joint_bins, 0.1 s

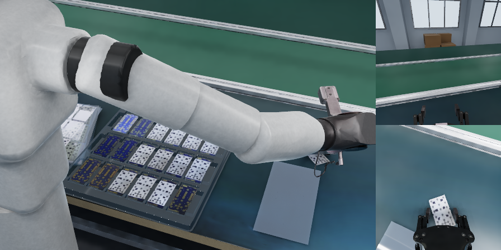R joints 35 49 -33 -28 26 8 50, 512 -544 19, 59 25 -77, 40 -92 0, 55. L joints 0 15 4 -101 -15 27 -1, 565 237 174, 95 -13 -30, -13 -99 1, 71. Camera -499 -550 830, 74 28 -60, 36 -93 0

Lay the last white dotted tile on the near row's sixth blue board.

129 127 127 131 127 127 128 202 128 128 128 128 128 128 128 255
